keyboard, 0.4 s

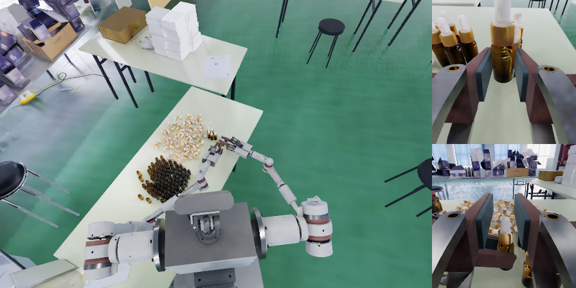R 12 1200 799, -86 0 51, 51 0 86, 22. L -9 1274 807, 34 34 87, 93 0 -37, 21. Camera 1334, -2 84 54, 100 2 0

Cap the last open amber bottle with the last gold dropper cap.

R> d3 r1 s3 L> f23 x7
